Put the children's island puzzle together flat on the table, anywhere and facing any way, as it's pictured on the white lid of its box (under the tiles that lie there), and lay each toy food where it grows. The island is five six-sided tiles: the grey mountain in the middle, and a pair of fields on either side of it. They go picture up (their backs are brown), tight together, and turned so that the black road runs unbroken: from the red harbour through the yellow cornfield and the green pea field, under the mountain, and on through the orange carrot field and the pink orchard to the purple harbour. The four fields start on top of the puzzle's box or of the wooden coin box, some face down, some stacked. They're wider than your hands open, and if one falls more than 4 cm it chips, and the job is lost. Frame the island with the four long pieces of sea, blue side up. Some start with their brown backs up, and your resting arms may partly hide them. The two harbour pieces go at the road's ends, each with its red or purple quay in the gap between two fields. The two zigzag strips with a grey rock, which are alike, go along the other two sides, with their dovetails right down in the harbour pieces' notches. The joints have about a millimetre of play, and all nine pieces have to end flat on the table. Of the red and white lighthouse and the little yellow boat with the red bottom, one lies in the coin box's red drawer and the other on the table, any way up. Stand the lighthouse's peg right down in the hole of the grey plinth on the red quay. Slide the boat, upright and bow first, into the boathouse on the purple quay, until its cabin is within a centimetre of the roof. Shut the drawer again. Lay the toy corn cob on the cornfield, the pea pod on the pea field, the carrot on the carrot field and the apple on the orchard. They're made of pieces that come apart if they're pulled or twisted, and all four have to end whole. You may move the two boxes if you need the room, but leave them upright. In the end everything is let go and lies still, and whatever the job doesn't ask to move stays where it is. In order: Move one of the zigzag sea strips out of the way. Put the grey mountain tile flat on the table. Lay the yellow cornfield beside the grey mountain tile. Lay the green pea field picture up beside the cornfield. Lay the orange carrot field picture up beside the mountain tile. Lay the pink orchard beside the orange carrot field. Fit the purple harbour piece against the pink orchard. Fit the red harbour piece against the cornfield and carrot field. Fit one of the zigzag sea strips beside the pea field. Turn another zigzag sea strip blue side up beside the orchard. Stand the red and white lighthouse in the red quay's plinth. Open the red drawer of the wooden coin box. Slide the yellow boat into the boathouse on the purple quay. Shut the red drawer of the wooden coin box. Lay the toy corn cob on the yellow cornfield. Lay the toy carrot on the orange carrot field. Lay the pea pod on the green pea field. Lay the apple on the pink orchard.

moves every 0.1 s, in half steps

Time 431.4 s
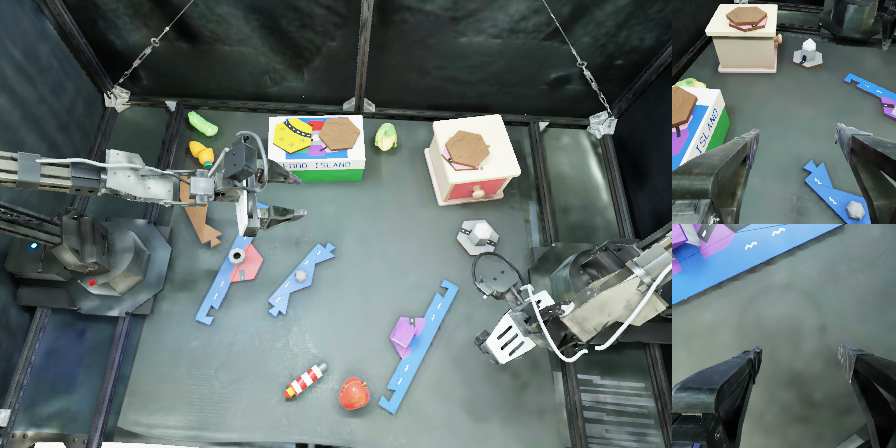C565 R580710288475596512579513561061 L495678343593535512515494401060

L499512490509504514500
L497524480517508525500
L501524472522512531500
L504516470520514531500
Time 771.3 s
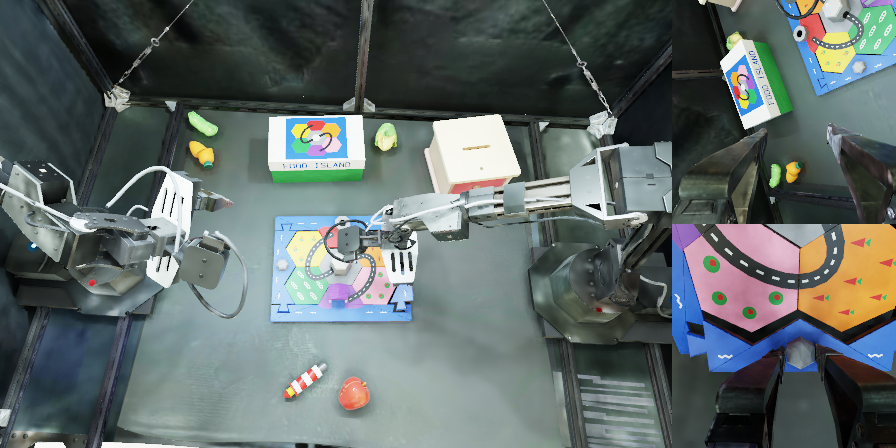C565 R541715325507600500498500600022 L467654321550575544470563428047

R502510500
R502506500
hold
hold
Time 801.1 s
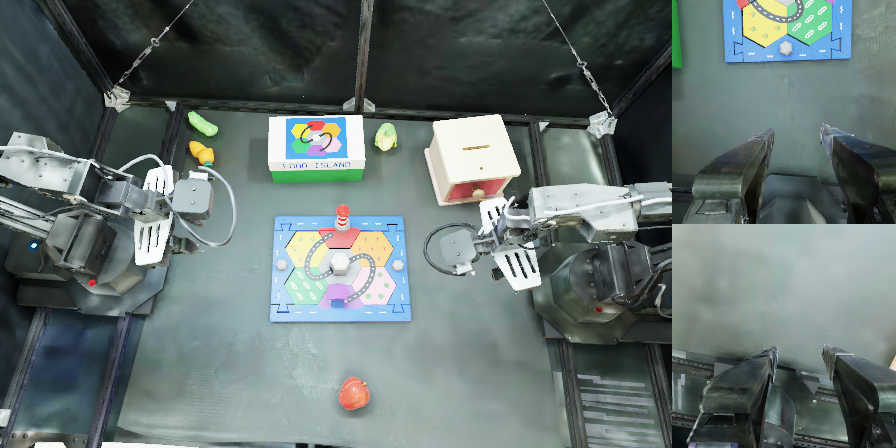C565 R577687314500600499477501597034 L453672321542591504503503400036

L510498497
L510498497
L508500500
L504500500
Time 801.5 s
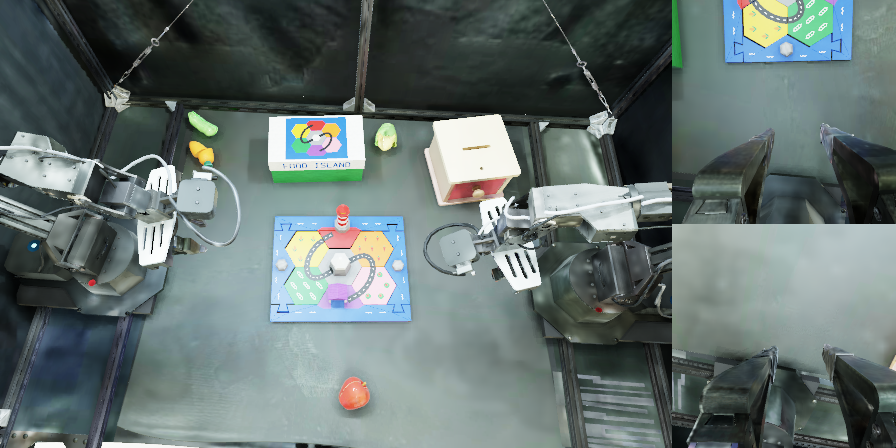C565 R577687314500600499477501597034 L454672321541591504504503400036

hold
hold
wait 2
R503506510504512506500
R503510522509526512500
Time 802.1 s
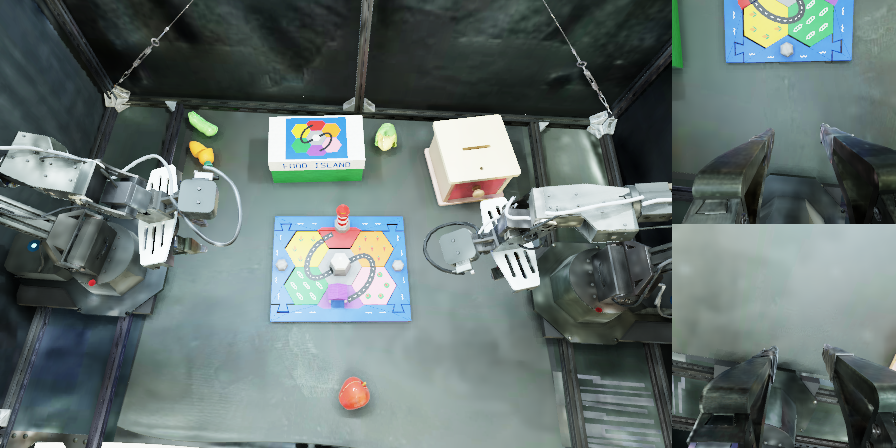C565 R576687315498600500481499598034 L454672321541591504504503400036

R505508520509522510500
R505510526509526512500
R508512530511532513500
R507510526509526510500
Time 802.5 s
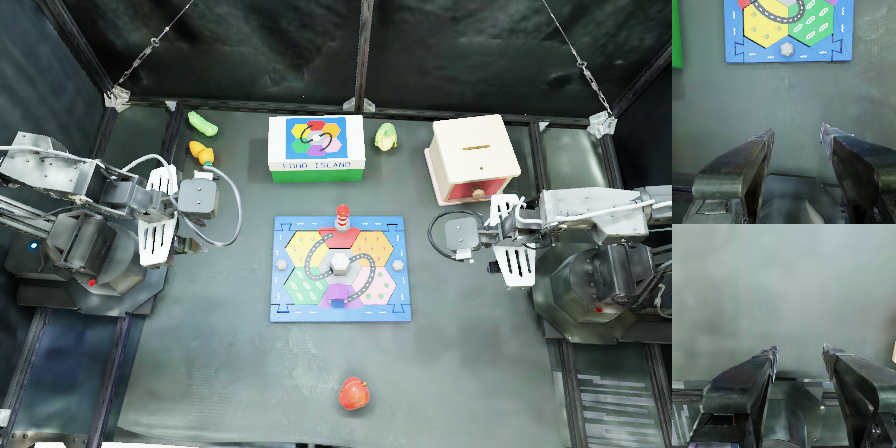C565 R577688318491599507497493600034 L454672321541591505504503400036

R509512528509526510500
R510514532511532513500
R507510528509526510500
R507510528509526510500
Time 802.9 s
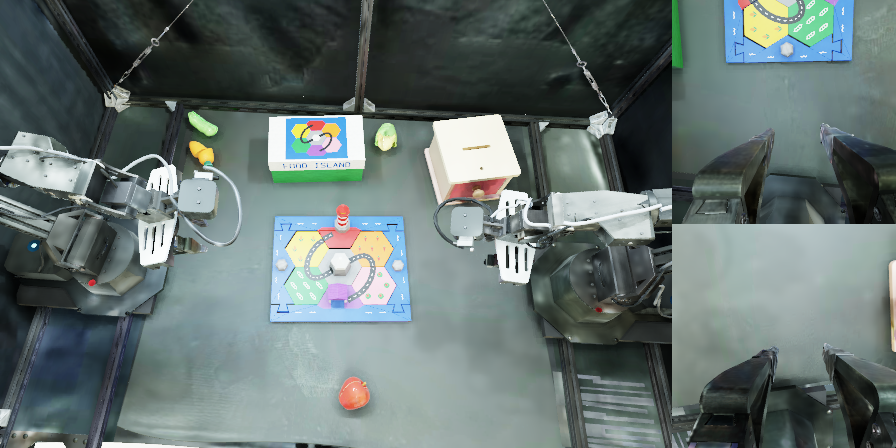C565 R577690322486598513513488598034 L454672321541591505504503400036

R508512534511532511500
R507512528509526510500
R508512530509526512500
R510514532511532513500
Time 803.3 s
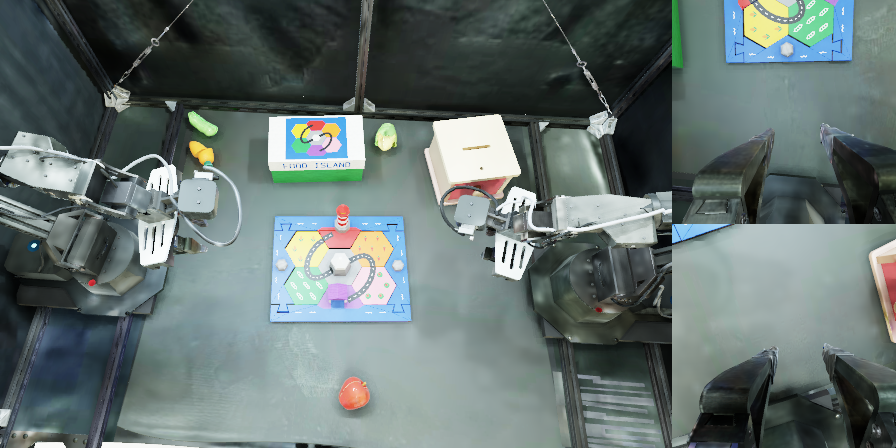C565 R578691326482596521531485594034 L454672321541591505504503400036

R509510528509524510500
R510512530509526510505
R510512534511532511505
R507510528509526510500
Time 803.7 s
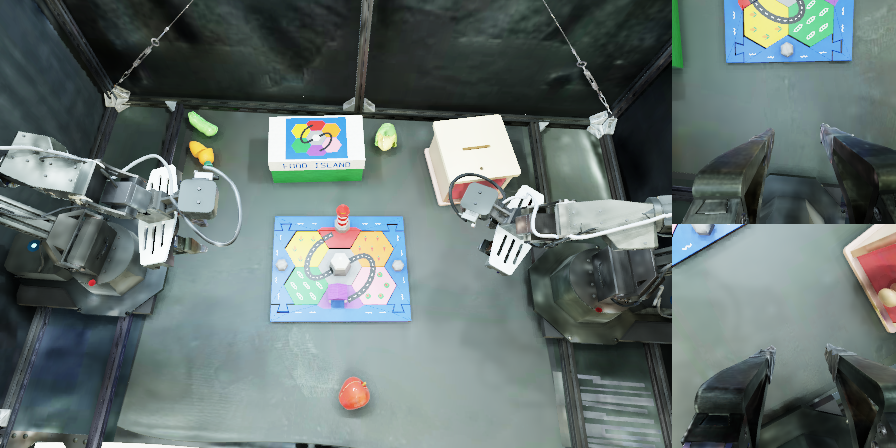C565 R579693330480594529547483587039 L454672321541591505504503400036

R509512528511524509500
R510512534511530511500
R507510528508524508500
R509512528511524509500
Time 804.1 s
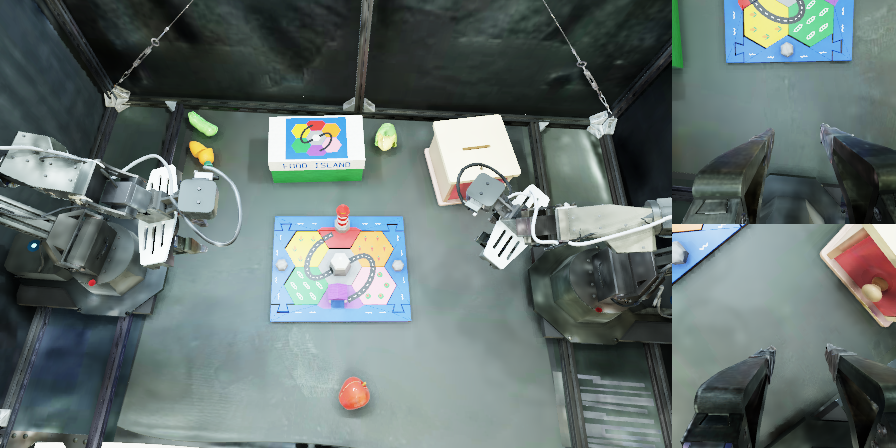C565 R579694334479591537561483577039 L454672321541591505504503400036

R512516531513532511500
R509514526510524507500
R509514526510522505500
R510514530511528509500
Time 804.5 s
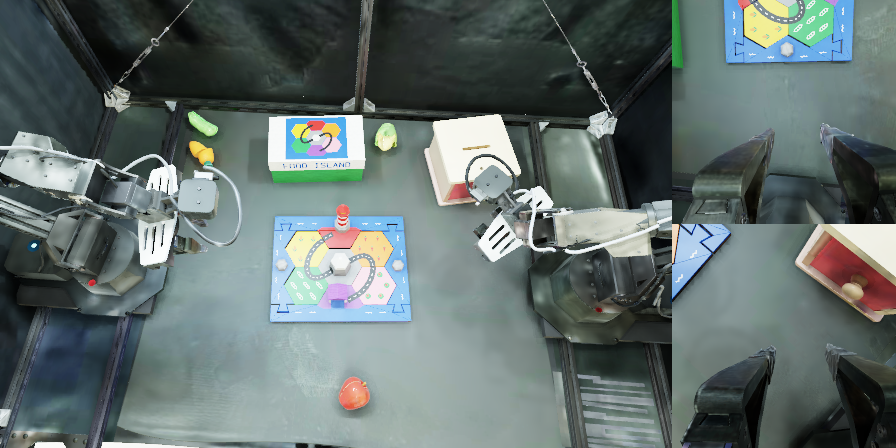C565 R580695339480587546575484564039 L454672321541591505504503400036

R507512524508520508500
R509514526510522507500
R510516530513528509500
R509512524510522505500
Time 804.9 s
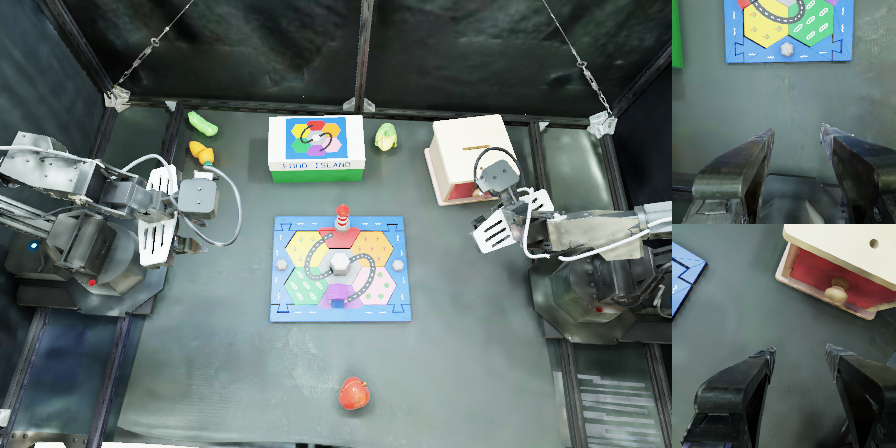C565 R581697343482583553586487550039 L454672321541591505504503400036

R509512524510520503500
R511514523510522505500
R511514523508522506500
R511512525508522506505
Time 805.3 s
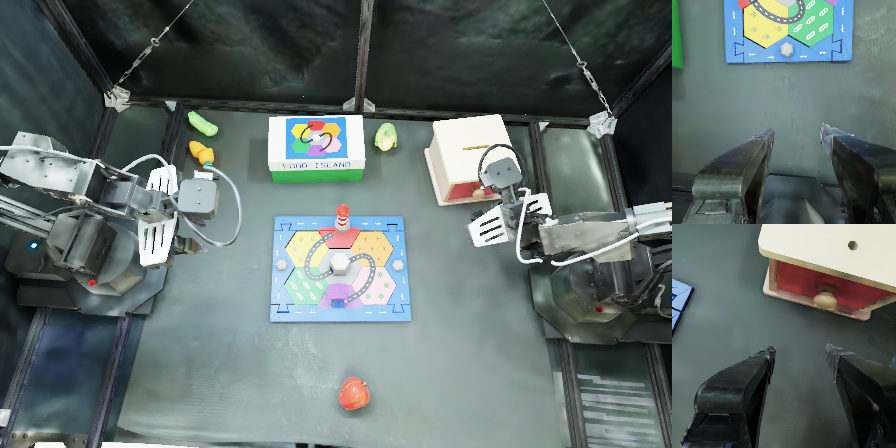C565 R581698346485580559592490537040 L454672321541591505504503400036

R513512523508522506505
R513512523510522505500
R513510523508518504500
R513508521508516502500
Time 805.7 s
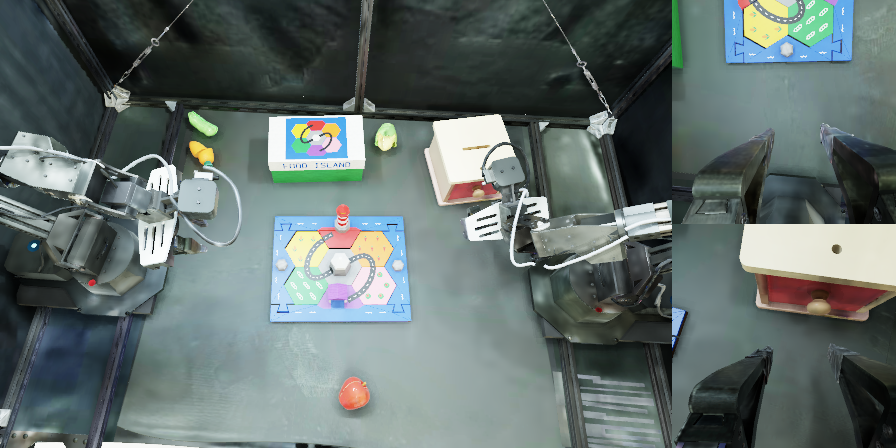C565 R582700349488577563596494526043 L454672321541591505504503400036

R513508521508516502500
R515508521508516502500
R515508519506514502500
R515508517506514502500
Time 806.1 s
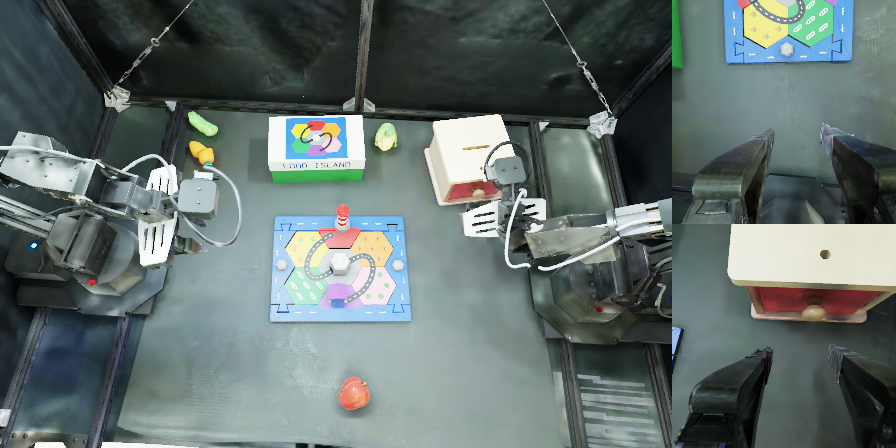C565 R582700351491574566598496518043 L454672321541591505504503400036

R515506517506514500500
R515506515506510498500
R513504515504510500500
R511504517504510502500
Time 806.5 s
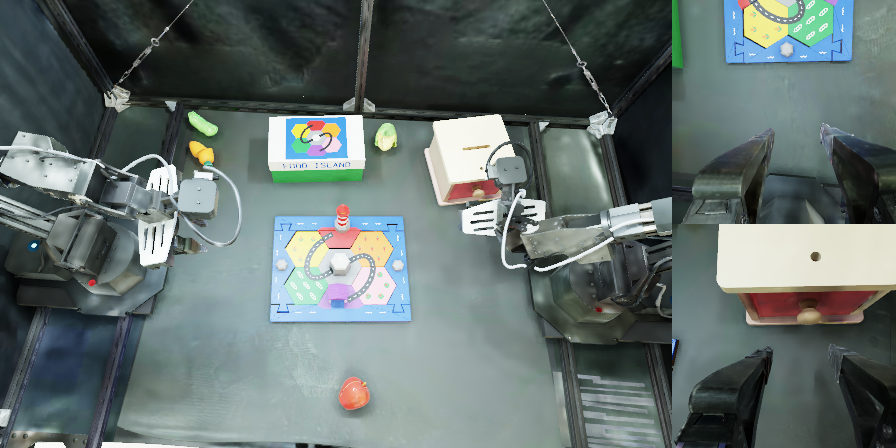C565 R583701352494573568599497512043 L454672321541591505504503400036

R511504517506512502500
R511504515506512502500
R511504515506512502500
R511504515506512502500
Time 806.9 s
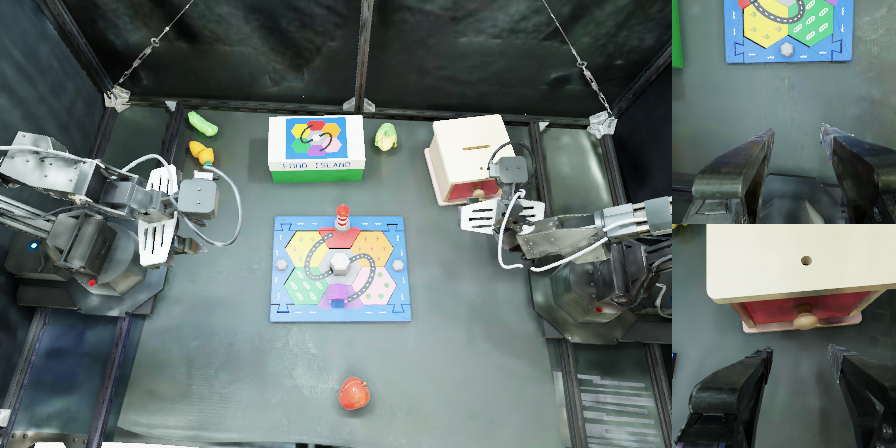C565 R583702353496572570600500506043 L454672321541591505504503400036

R511502517506512502500
R511502517506512502500
R509502516504508500500
R509500512504506500500
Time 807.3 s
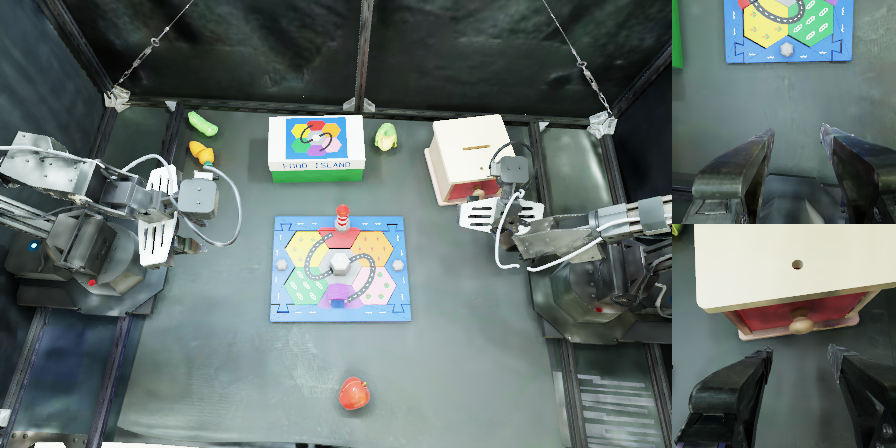C565 R584703355498571571600501501043 L454672321541591505504503400036

R507498510
R506498508
R506498508
R504498508
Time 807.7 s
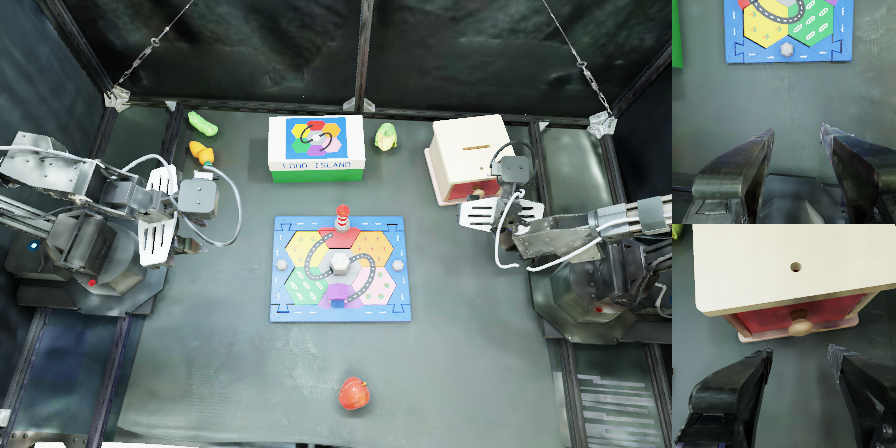C565 R584703355499570571600501501043 L454672321541591505504503400036

R506500506
R504500504
hold
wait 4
R500506506
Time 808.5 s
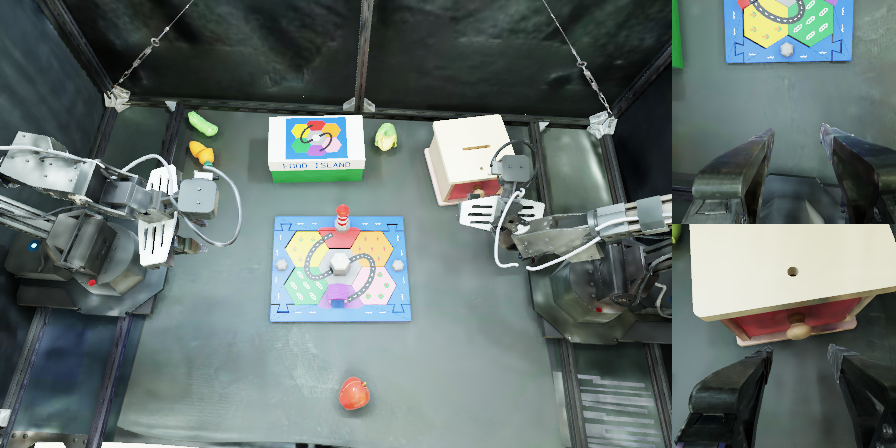C565 R585702356499569572600501500043 L454672321541591505504503400036

R501510512
R503514514
R503514512
R505514510
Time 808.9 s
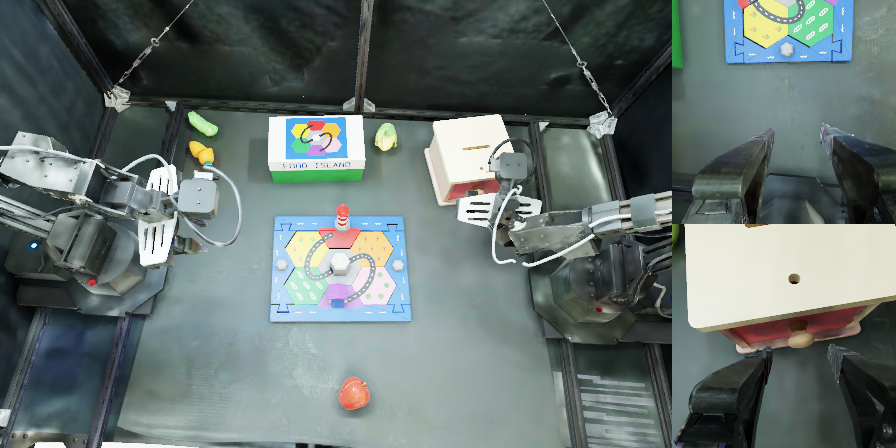C565 R584704358499569572600502499043 L454672321541591505504503400036

R504512508
R504512506
R504512506
R504512506
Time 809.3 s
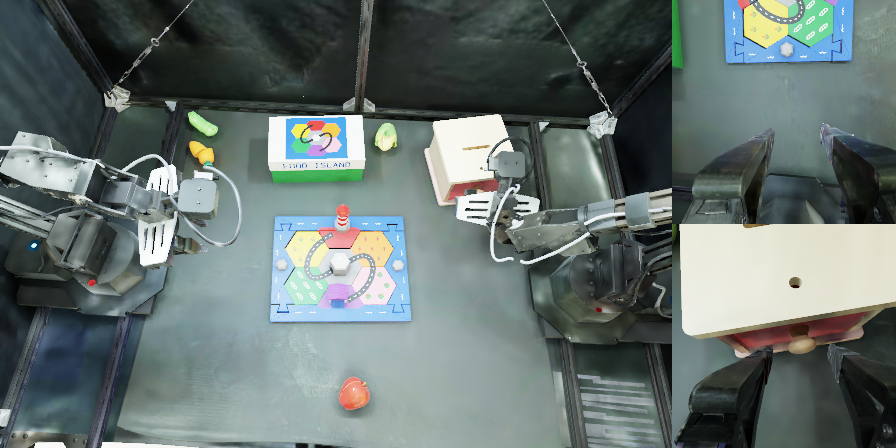C565 R584705360499569572600502499043 L454672321541591505504503400036

R506512506
R506510506
R504510504
R504510504
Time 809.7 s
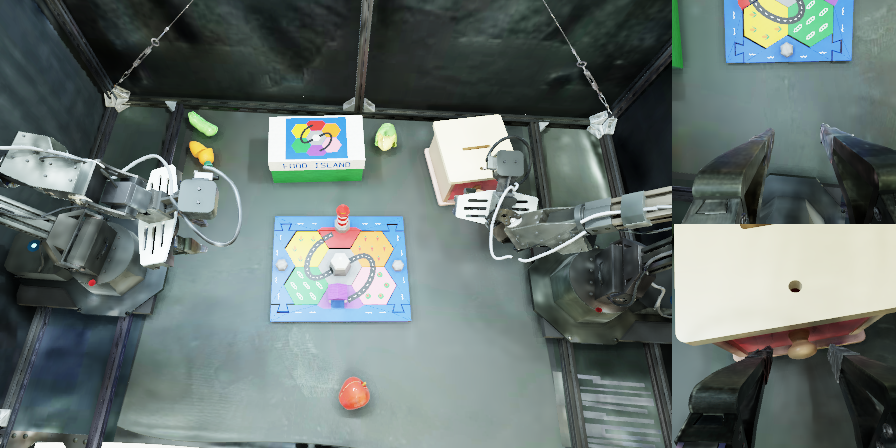C565 R584707361499569572600502499043 L454672321541591505504503400036

R504510504
R506510504
R506510504
R506508504
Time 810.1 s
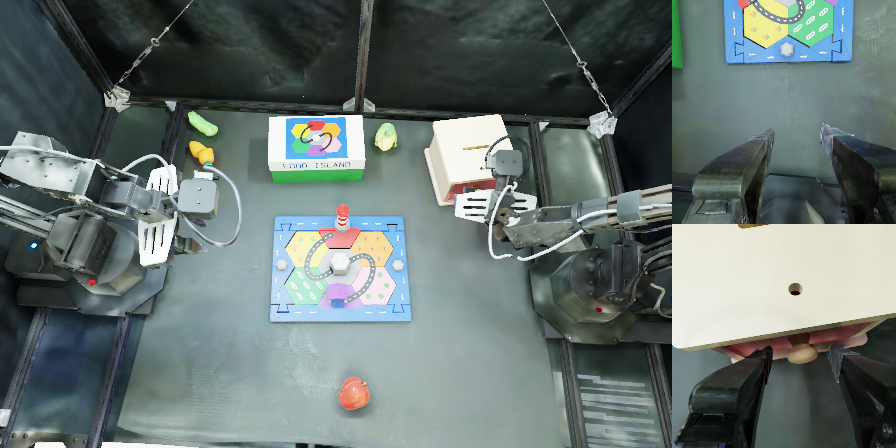C565 R584708362499569572600502499043 L454672321541591505504503400036

R504508504
R504510504
R504510504
R504508502
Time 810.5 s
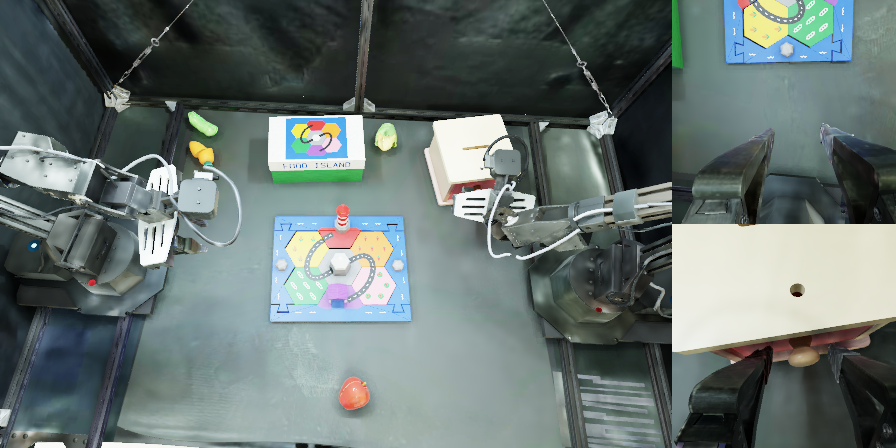C565 R584709363499569572600502500043 L454672321541591505504503400036

R506506502
R508504502
R508502502
R508504500
R508502500
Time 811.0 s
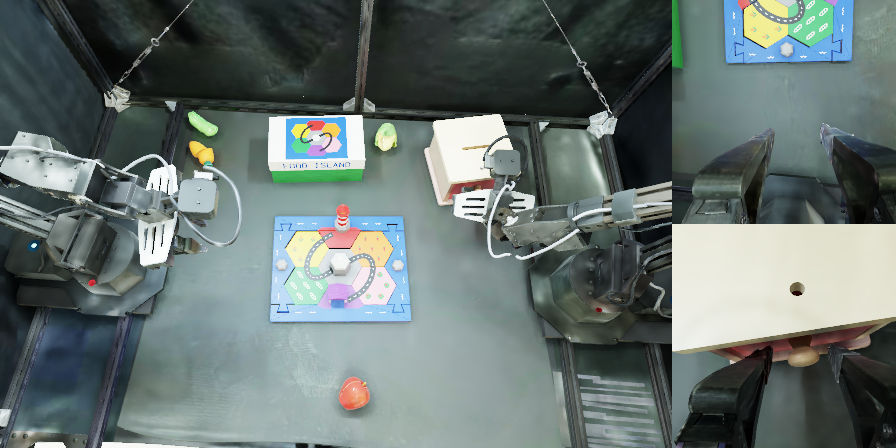C565 R584709363499569572600502500043 L454672321541591505504503400036

R506502500
hold
hold
hold
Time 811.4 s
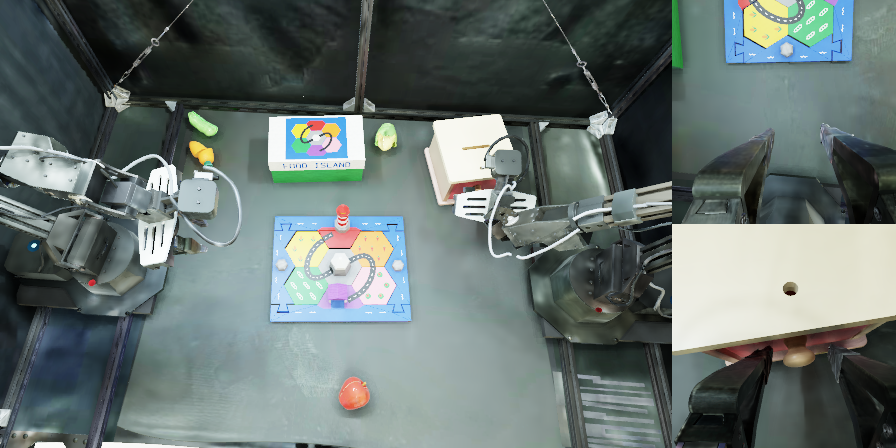C565 R585709363500569572600501499043 L454672321541591505504503400036

hold
hold
R498498500500498500460
R498498500500498500460
R498500500500498498470
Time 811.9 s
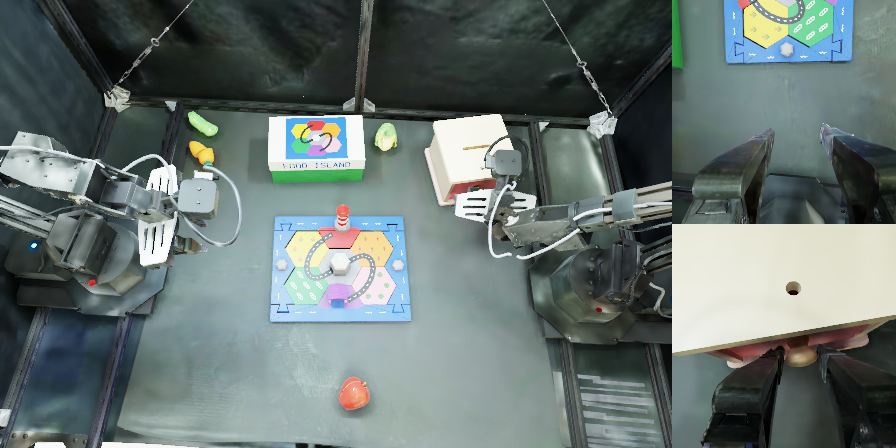C565 R585709363500569572600501500024 L454672321541591505504503400036

R500500500500500500476
R500500500500500500476
R500500500500500500476
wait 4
R501500488
R503500476
R504500466
R504500464
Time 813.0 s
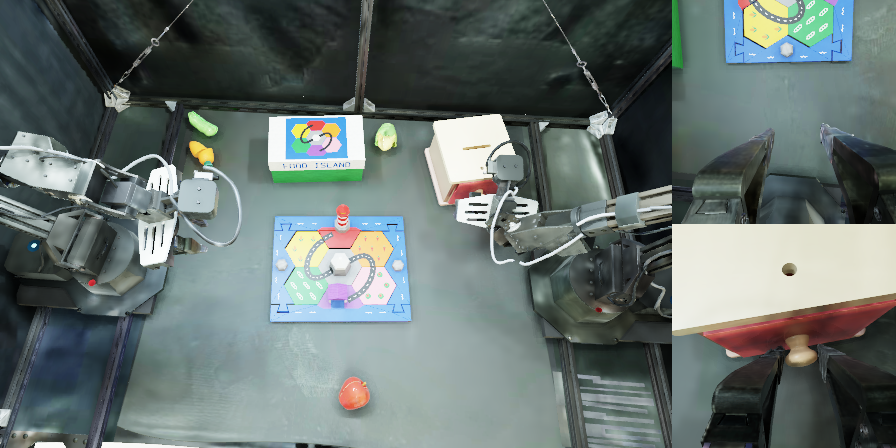C565 R586709360500570572600501499025 L454672321541591505504503400036

R505500472
R505500472
R504500468
R504500464
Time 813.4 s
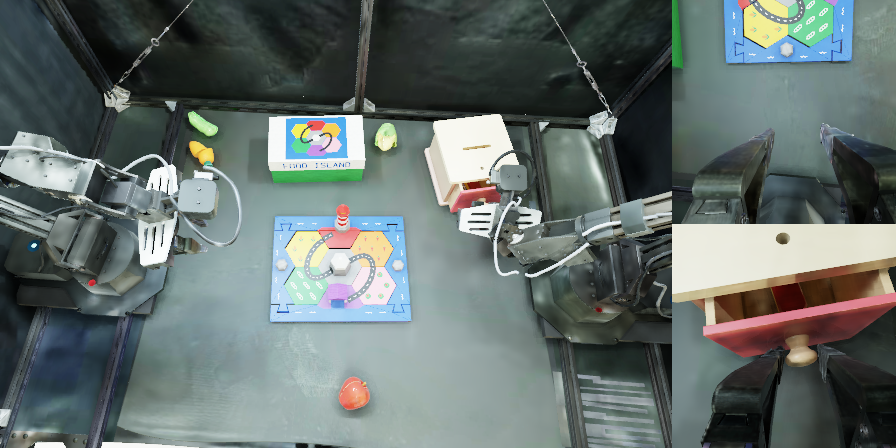C565 R586709355500570572600501499025 L454672321541591505504503400036

R506500464
R504500470
R505500472
R505500474
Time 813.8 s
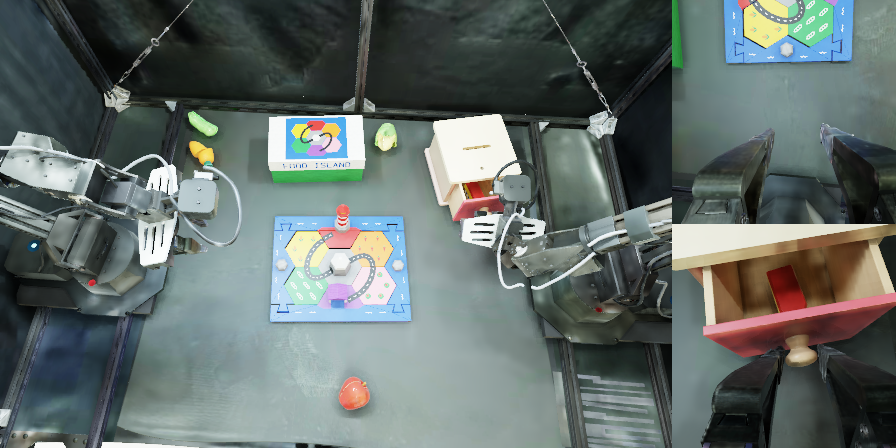C565 R587709349500570572600501499025 L454672321541591505504503400036

R505500472
R505500474
R505500476
R503500478
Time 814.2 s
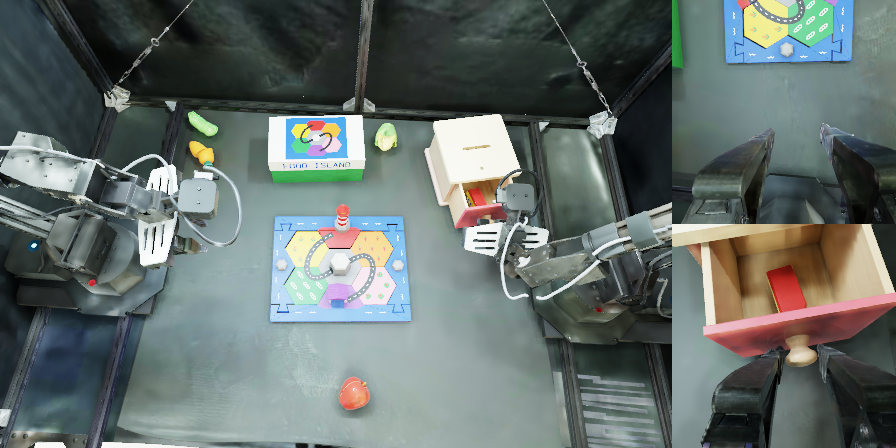C565 R588709345500570572600501499025 L454672321541591505504503400036

R503500482
R503500484
R503500486
R503500486
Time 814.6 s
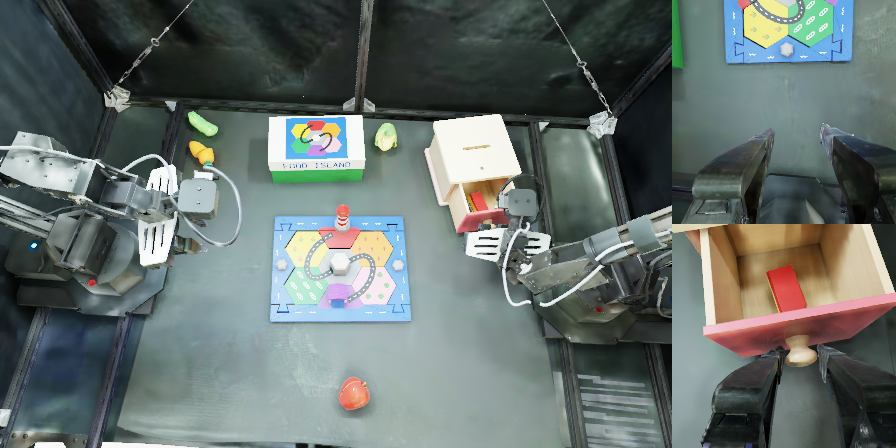C565 R588709343500570572600501499025 L454672321541591505504503400036

R503500486
R501500486
R501500488
R501500488
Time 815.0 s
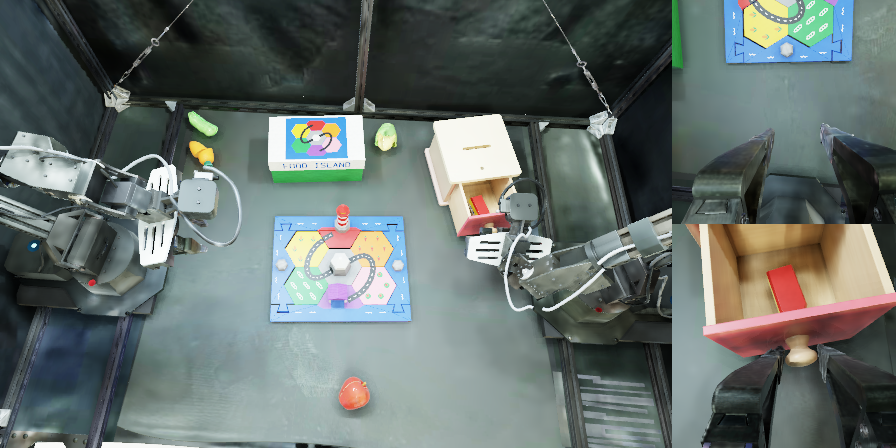C565 R588709341500570572600501499025 L454672321541591505504503400036

R501500490
R501500490
R501500490
R501500488
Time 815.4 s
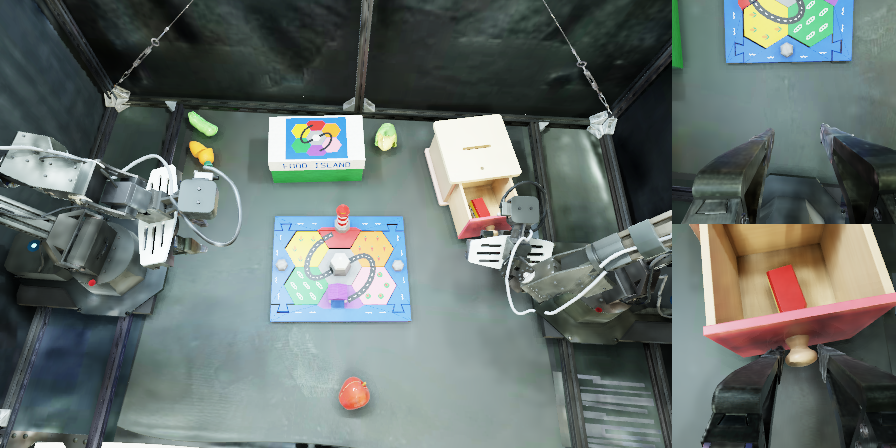C565 R589709339500570572600501499025 L454672321541591505504503400036

R501500488
R501500490500500500490
R501500490
R501500490
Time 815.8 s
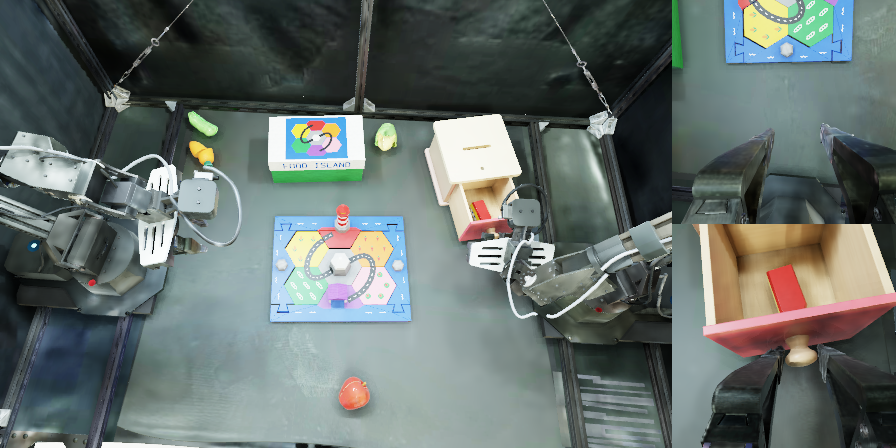C565 R589709338500570572600501499025 L454672321541591505504503400036

R501500490
R500500494
hold
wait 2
R500500498500500498517
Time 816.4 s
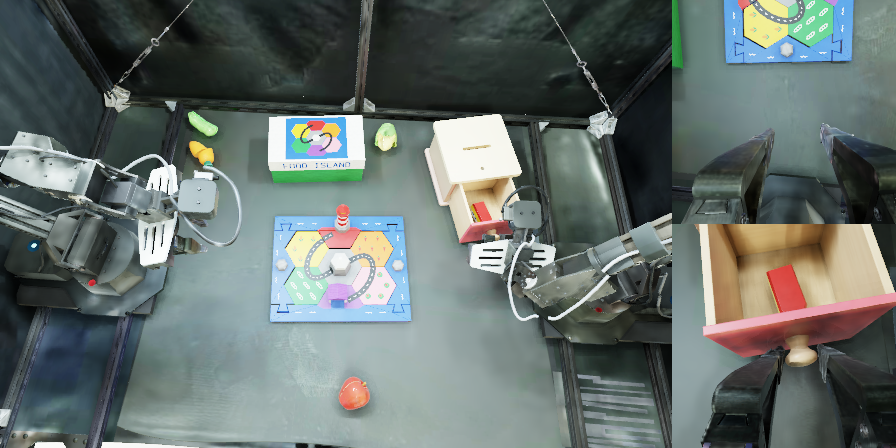C565 R589710337500570572600501499025 L454672321541591505504503400036

R500500498500500498517
R498500498500500500515
R496500498
R496500498
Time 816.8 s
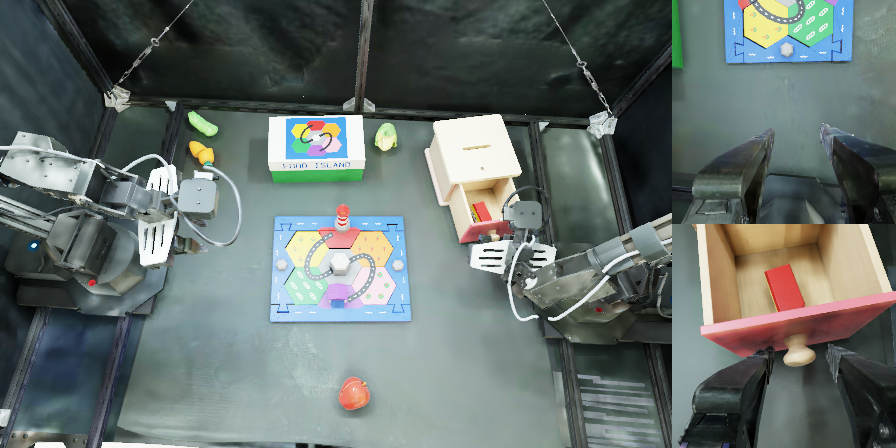C565 R589710337500570572600501499040 L454672321541591505504503400036

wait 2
R499484486
R499470472
R498450470494498500500
R499438478488498501500
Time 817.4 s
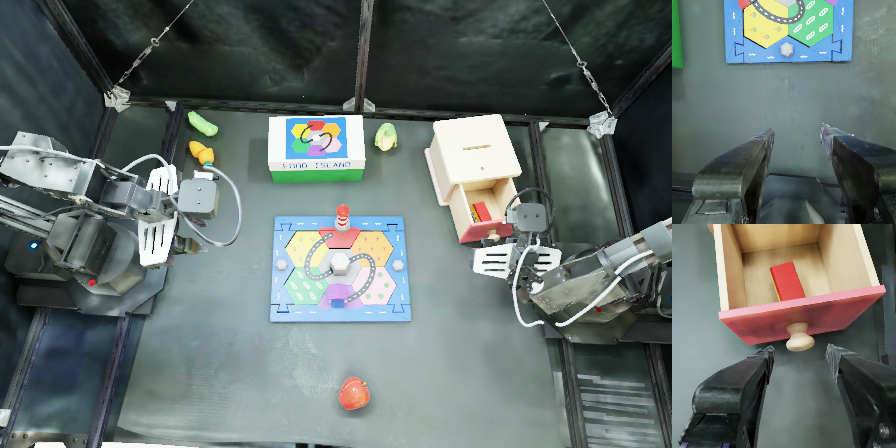C565 R589704333500571570600500501040 L454672321541591505504503400036

R499414486484498501500
R502394492482498501500
R504382498480500503500
R506380502478502503500
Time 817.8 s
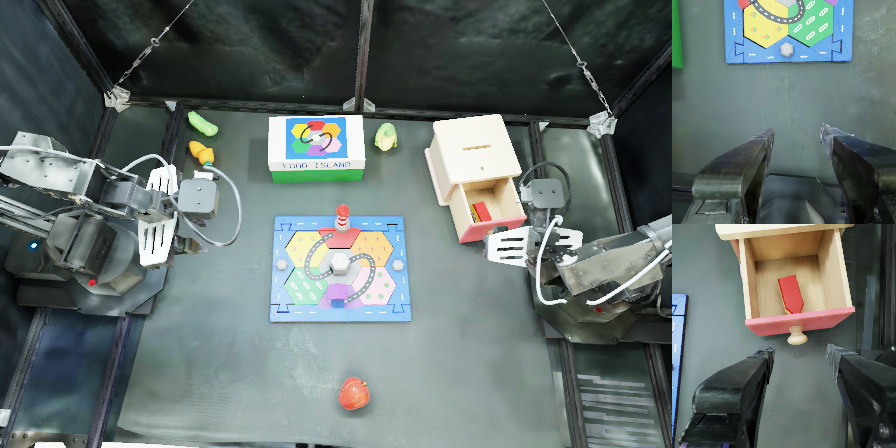C565 R588686331498579562600499505040 L454672321541591505504503400036

R504384504478502503500
R502388504480502501500
R498392506480500501500
R496392508480500501500
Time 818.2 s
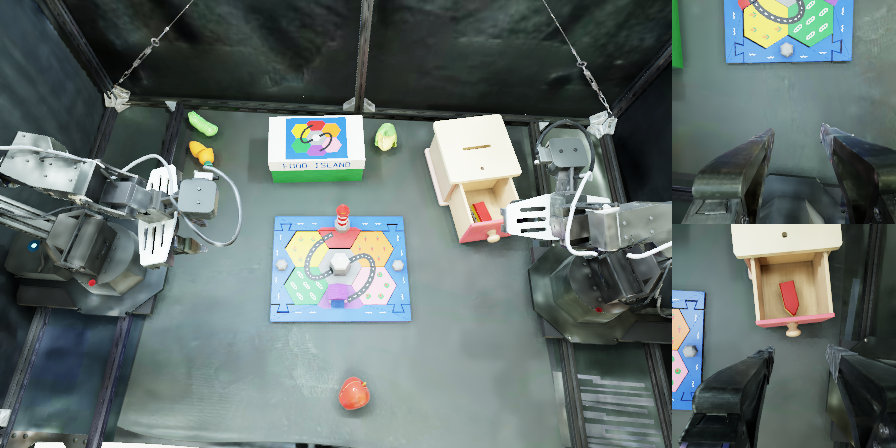C565 R588667331497586551600498508040 L454672321541591505504503400036

R493394516480500503500
R487396521480500503500
R472414540480500503500
R459432556480500501500
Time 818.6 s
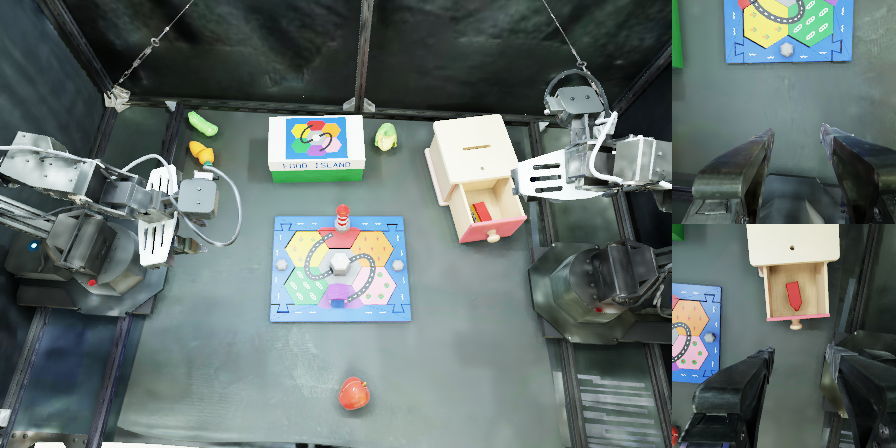C565 R585651335497592540599499510040 L454672321541591505504503400036

R467462556484502503500
R480482547488502503500
R488492537492500504500
R490494537492500504500
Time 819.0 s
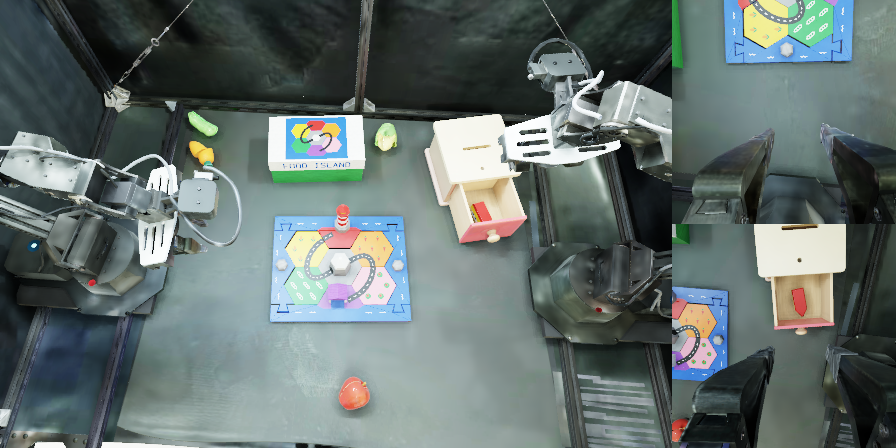C565 R582648343497595532599499511040 L454672321541591504504503400036

R492494536492500502500
R493494526
R503504518496502504500
R509514512496500504500
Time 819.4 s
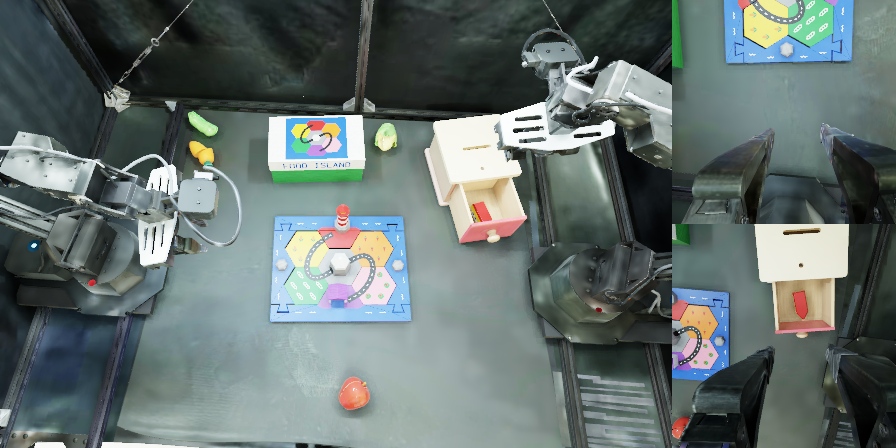C565 R582648346497596529599500511040 L454672321541591505504503400036

R517522511494500502500
R521524511494500502500
R522524509492500502500
R516520507494500502500
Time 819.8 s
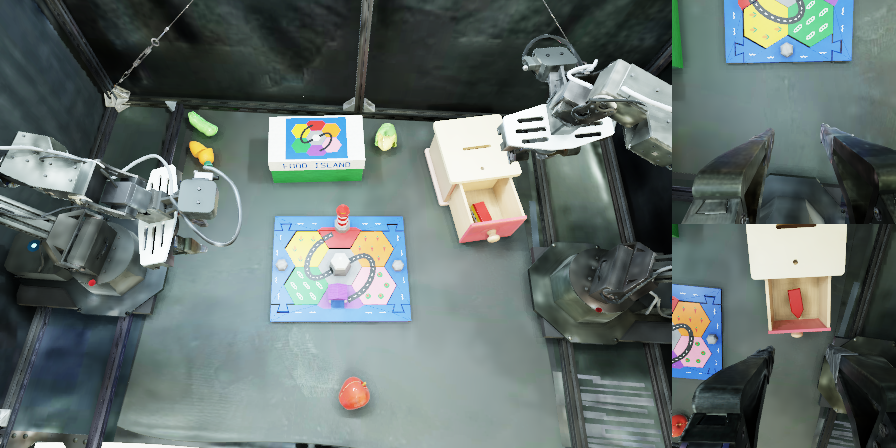C565 R585653348497597524599500512040 L454672321541591505504503400036

R510522505
R506526504496500504500
R504530504494500502500
R506532504494500502500
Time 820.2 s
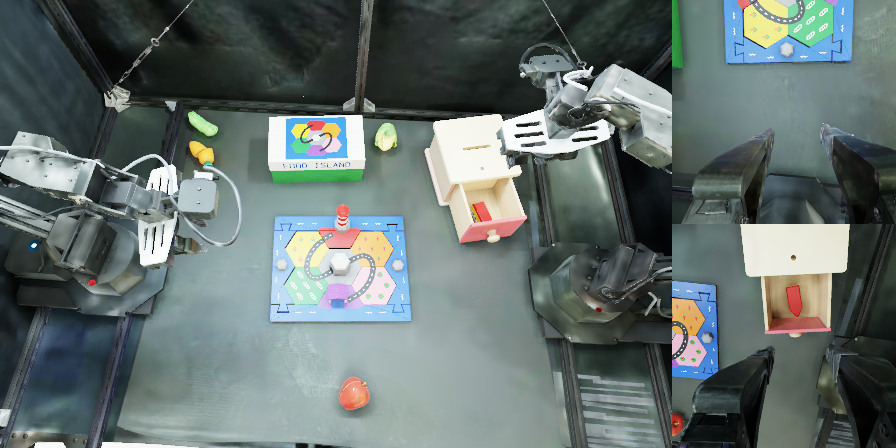C565 R586658348497598521599500513040 L454672321541591504504503400036

R506534502494500502500
R504534504494500502500
R502524504
R502526504496500502500
